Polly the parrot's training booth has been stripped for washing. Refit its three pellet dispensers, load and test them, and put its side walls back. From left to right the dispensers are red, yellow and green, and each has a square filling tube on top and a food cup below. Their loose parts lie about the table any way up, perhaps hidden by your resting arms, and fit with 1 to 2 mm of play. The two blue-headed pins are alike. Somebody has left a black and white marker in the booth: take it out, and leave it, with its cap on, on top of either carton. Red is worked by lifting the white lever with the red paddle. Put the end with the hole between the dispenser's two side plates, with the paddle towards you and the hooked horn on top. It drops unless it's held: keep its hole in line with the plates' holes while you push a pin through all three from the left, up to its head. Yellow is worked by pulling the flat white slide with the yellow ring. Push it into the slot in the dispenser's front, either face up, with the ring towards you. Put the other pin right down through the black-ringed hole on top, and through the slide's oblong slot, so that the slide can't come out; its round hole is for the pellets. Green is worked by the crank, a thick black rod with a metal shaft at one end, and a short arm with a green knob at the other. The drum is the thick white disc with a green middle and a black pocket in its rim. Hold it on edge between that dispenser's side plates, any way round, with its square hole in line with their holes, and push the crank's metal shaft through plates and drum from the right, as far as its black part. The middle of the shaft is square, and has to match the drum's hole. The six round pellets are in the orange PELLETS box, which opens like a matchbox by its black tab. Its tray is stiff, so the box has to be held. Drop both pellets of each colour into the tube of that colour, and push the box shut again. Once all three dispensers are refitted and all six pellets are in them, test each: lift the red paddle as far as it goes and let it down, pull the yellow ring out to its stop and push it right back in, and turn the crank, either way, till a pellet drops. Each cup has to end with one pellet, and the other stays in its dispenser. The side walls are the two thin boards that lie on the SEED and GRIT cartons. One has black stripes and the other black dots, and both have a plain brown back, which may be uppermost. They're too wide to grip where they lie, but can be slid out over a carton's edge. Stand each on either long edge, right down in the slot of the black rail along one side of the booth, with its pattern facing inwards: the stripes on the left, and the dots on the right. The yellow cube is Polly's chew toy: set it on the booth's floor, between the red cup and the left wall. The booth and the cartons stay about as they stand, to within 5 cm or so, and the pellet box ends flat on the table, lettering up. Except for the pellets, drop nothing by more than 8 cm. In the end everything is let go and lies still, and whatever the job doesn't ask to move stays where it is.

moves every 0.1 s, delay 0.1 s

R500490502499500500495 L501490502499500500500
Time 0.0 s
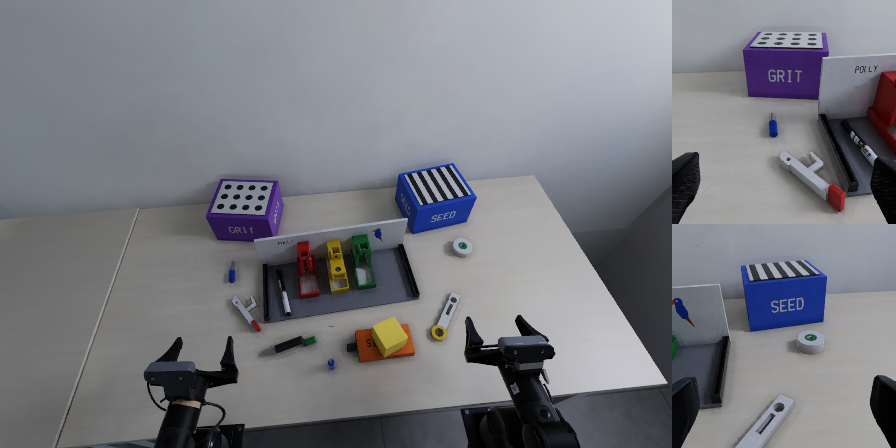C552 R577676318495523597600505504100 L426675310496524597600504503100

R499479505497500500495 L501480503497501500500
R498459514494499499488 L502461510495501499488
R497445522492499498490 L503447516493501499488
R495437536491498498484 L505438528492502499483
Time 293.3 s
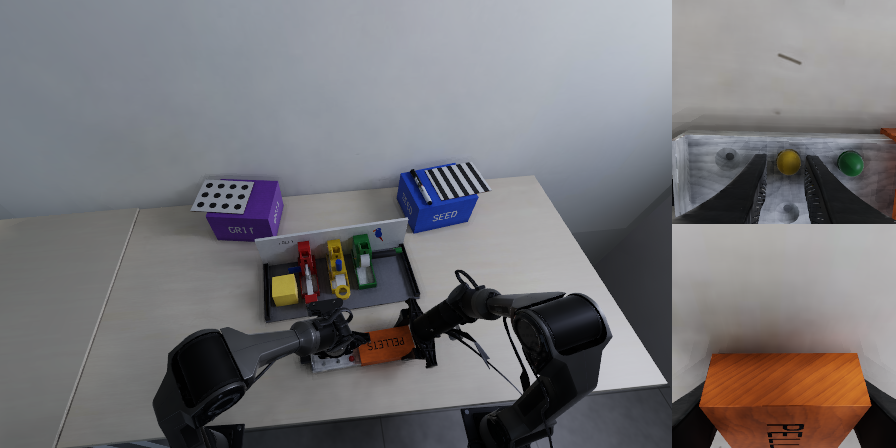C552 R533718319449586494513501401072 L492716319497598517599501515024

R501499504500505500490 L500503502
R501499504500505500490 L500503502
R500500504500505499490 L500502501
R500500504499505499490 L500502501
R500500504499505499490 L500502502
R501499504500505500490 L500502502
R501499504500505500490 L500502501
R501500504500505499490 L500502501
R500500504500504499490 L500502502
R500499504500505500490 L500502502
R501499504500505500490 L500502501
R501500504500505499490 L500502502
R500500504500504499490 L500502502
R500500504500505499490 L500502501
R501499504500505500490 L500502501
R501499504500505500490 L500502502
R501500504500505499490 L500502502
R500500504500504499490 L500502501
R500499504500505499490 L500502501
R501499504500505500490 L500502502
R501499504500505500490 L500502502
R501500504500505499490 L500502502
R500500504500505499490 L500502501
R500499504500505499490 L500502501
R501499504500505500490 L500502501
R501499504500505500490 L500502501
R501499504500505499490 L500502501
R500500504500504499490 L500502501
R500500504499505500490 L500503502
R501499504499505500490 L500504502
R500499504500505499490 L500505502
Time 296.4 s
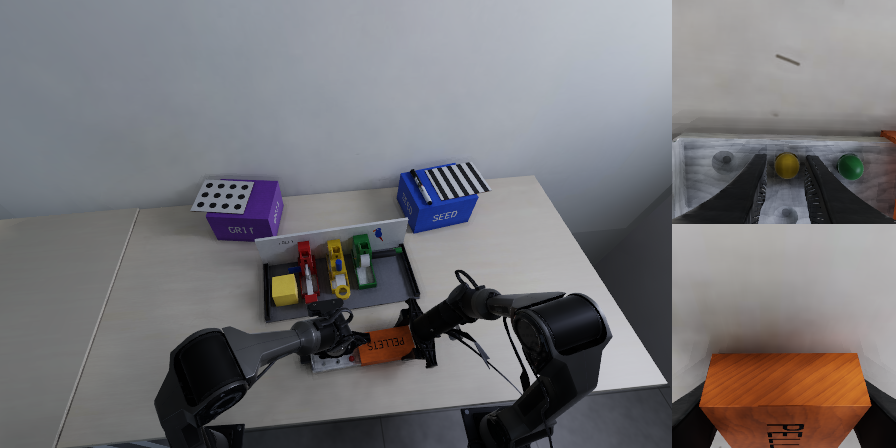C552 R533718319449586494513501401072 L492717320497598517599501515024

R500499504500505499490 L500505501
R500499504500505500490 L500504501
R501500504500505500490 L500503501
R501500504500505499490 L499503501500500500495
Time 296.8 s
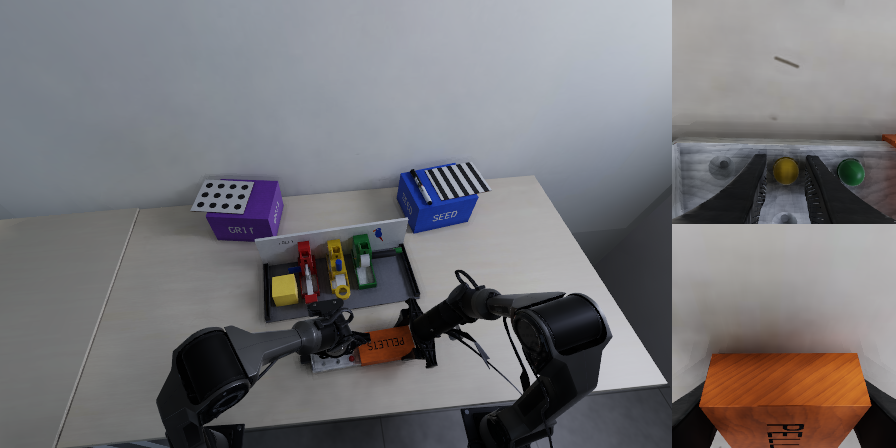C552 R533718319449586494513501401072 L492718320497598517599501515024

R500500504500504499490 L499503500500500500495
R500500504500504499490 L499503500500500501492
R501499504500505500490 L498503500500500501492
R501499504500505500490 L498503500500500501492
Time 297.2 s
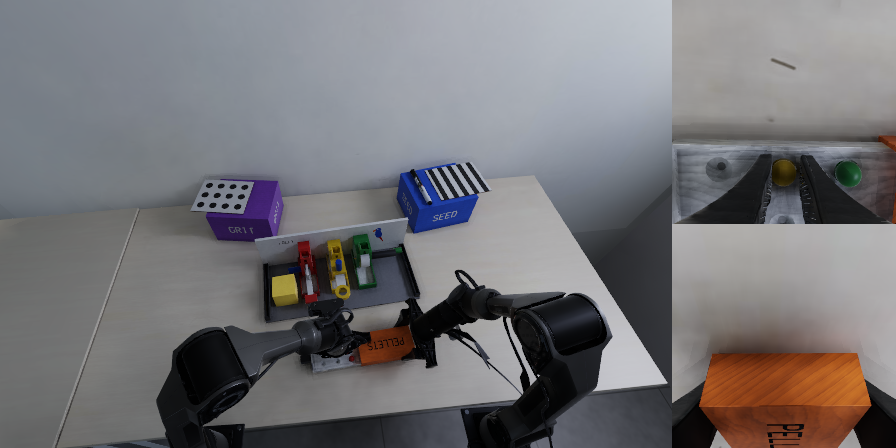C552 R533718319449586494513501401072 L492717320497598518599500515014

R501499504500505499490 L499503499499500501494
R500500504500504499490 L499503499499500501495
R500500504499505500490 L499503499499500501495
R501499504500505500490 L499503499500500501495
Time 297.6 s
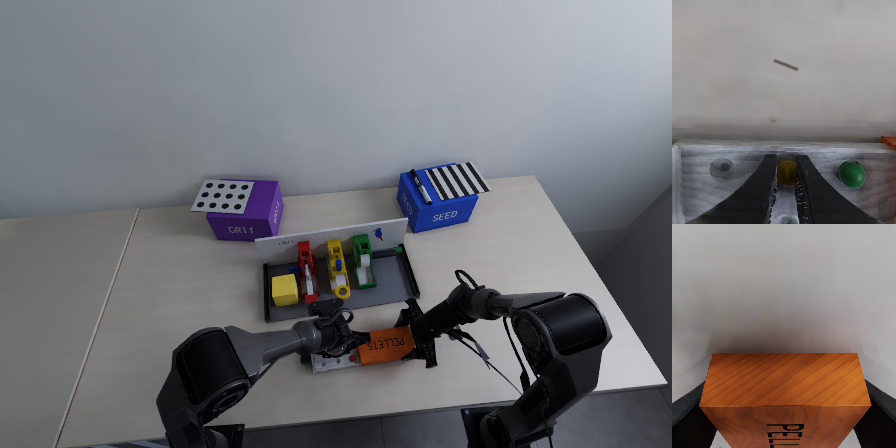C552 R533718319449586494513501401072 L492717320497598518599500515012

R500499504500505499490 L499499499499500501506
R500500504500505499490 L499495499
R500499504499505500490 L499489499
R501499504500505500490 L500483499
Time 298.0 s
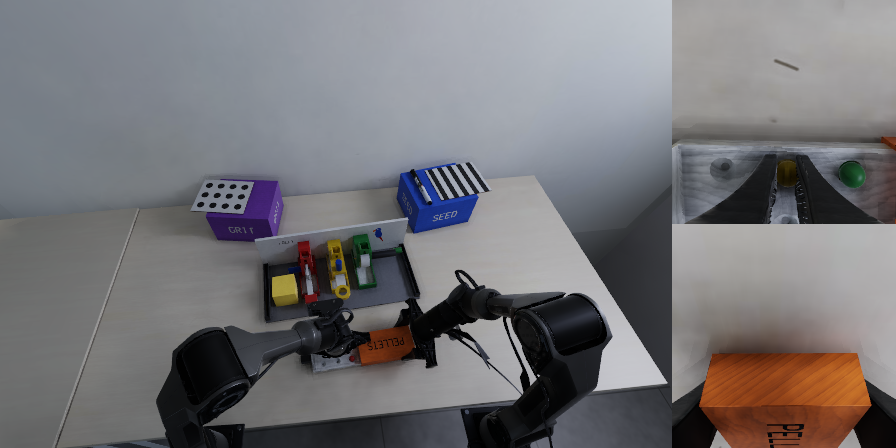C552 R533718319449586494513501401072 L492717320496598518599501515012

R500499504500505500490 L501479500
R500499504500505499490 L502478500
R500500504500504499490 L503483500
R501500504499505499490 L503489500
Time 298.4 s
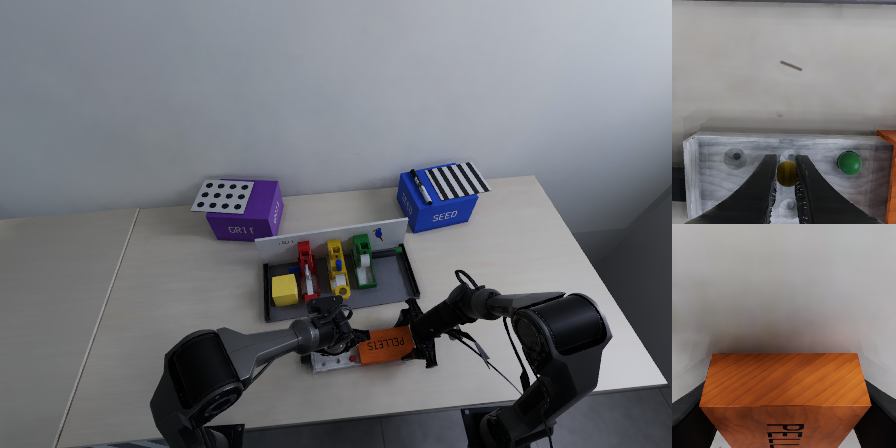C552 R533718319449586494513501401072 L492713320495598517599502515012

R501499504500505500490 L503493500
R501499504500505500490 L503494500
R500499504500505499490 L503494500
R500500504500504499490 L503494500
R500500504499505500490 L502495500
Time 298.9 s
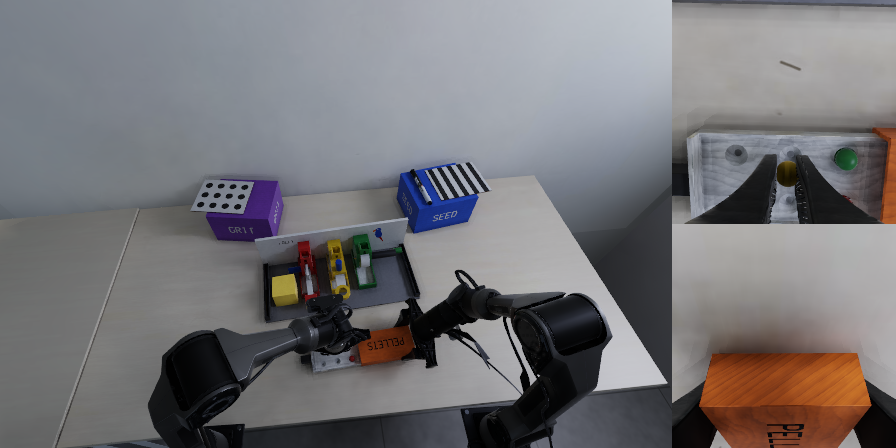C552 R533718319449586494513501401072 L492712320496598517599502515012

R501499504500505500490 L501496500
R501499504500505499490 L500498500
R500499504500505499490
R500500504499505500490
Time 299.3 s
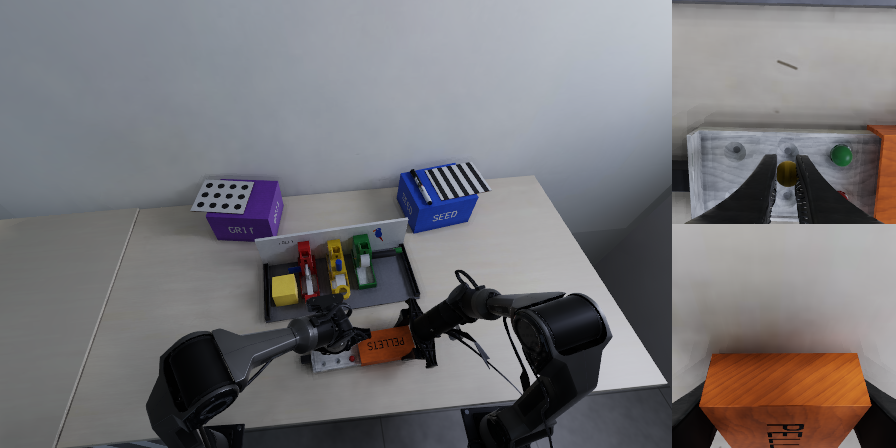C552 R533718319449586494513501401072 L492711320496598517599501515012

R501500504500505500490
R500499504500505499490
R500500504500504499490 L505494507502502498500
R501500504499505499490 L510488514503504496500
R501499504500505500490 L517476527505508493500
R500499504500505500490 L521467536507511491500
R500500504500505499490 L522457544509514490500
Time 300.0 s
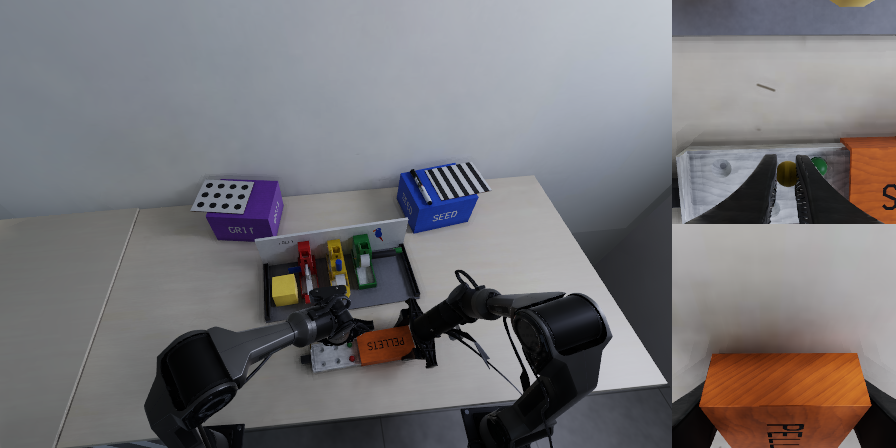C552 R533718319449586494513501401072 L497705328504597522599494508012

R500500504500505499490 L522451548511516490500
R501500504499505499490 L517447550514517491500
R501499504500505500490 L513445551515517492500
R501499504500505500490 L504456558516521497500
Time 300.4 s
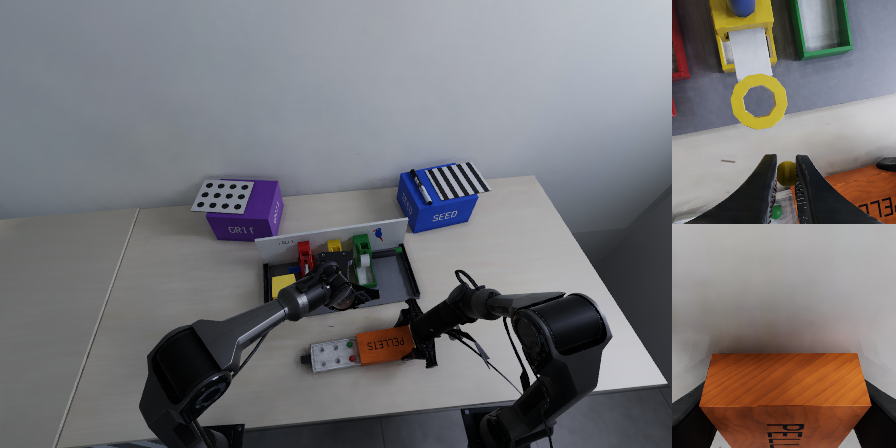C552 R533718319449586494513501401072 L502688344518593533598484489012

R500499504500505499490 L498467565515524502500
R500500504500504499490 L489488565513525508500
R500500504499505500490 L484506561510524511500
R501499504500505500490 L484515548506520511500
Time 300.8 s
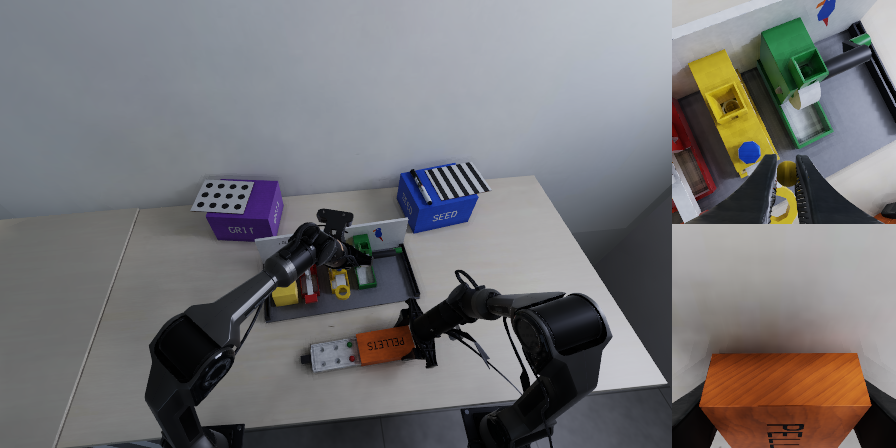C552 R533718319449586494513501401072 L500678366524588542592492462012

R501499504500505499490 L486517538505517509500
R500500504500505499490 L492518523503511505500
R500500504499505500490 L497519513502506503500
R501499504499505500490 L502519507
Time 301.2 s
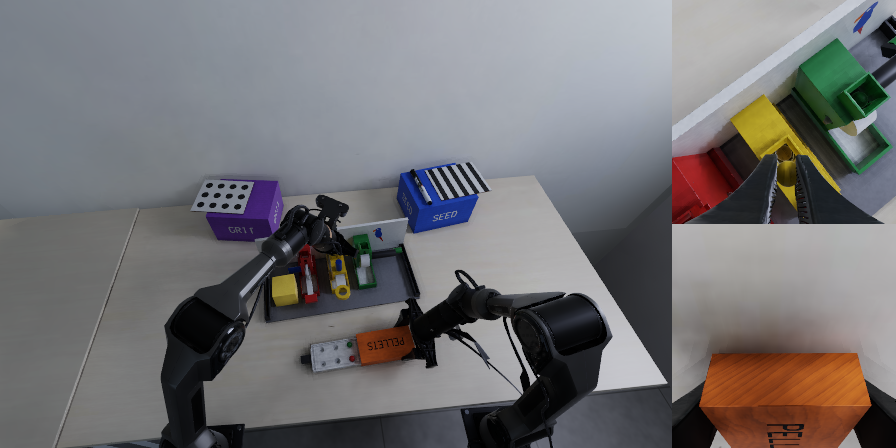C552 R533718319449586494513501401072 L495684375523588541586501449012

R500499504500505499490 L503520504
R500499504500505499490 L502517502
R500500504499505500490 L502512501
R501499504500505500490 L502508501
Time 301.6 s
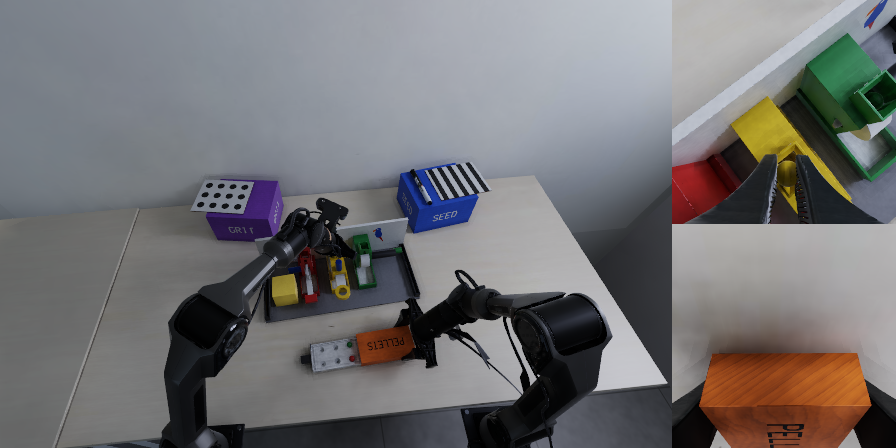C552 R533718319449586494513501401072 L495687375523588541586501449012

R501499504500505499490 L502506501
R500499504500505499490 L502506501
R500499504500505500490 L502506501
R501500504500505500490 L503506501
R501499504500505499490 L502505500
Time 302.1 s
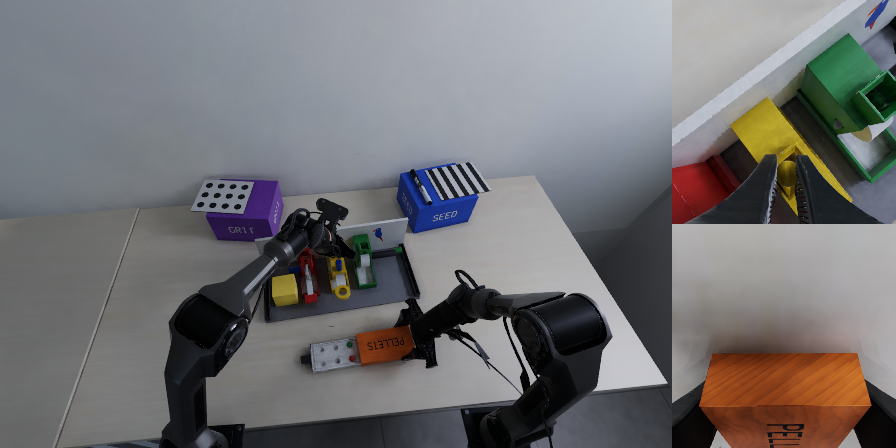C552 R533718319449586494513501401072 L495688376523588542586501449012

R500500504500504499490 L501504500
R500500504500505499490 L501503499
R501499504500505500490 L501502500
R501499504500505500490 L501502500
R501500504500505499490 L501502500
R500500504500504499490 L501502500
R500500504500505499490 L501502500
R501499504500505500490 L501502500
R501499504500505500490 L501502500
R501500504500505499490 L501501499
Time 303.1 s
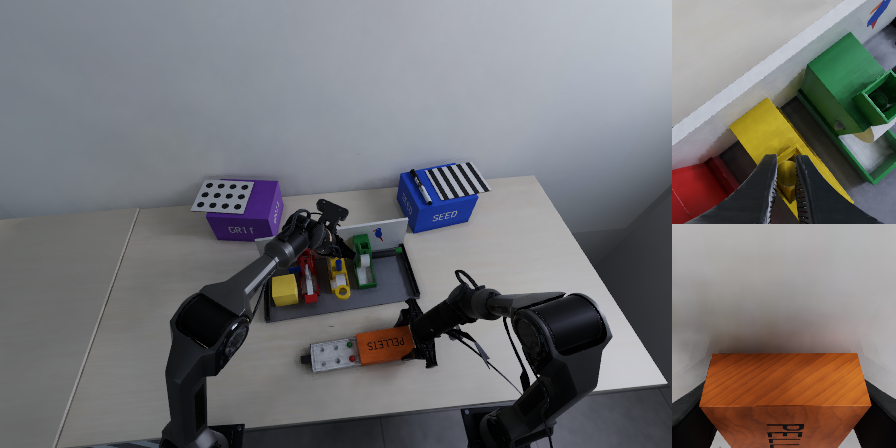C552 R533718319449586494513501401072 L495688376523588542586501449012

R500500504500504499490
R500499504500505499490
R501499504500505500490
R501499504499505500490
R500499504500505499490 L503500499
R500499504500505499490 L505500498
R500500504499505500490 L504500498
R501500504500505500490 L503500499
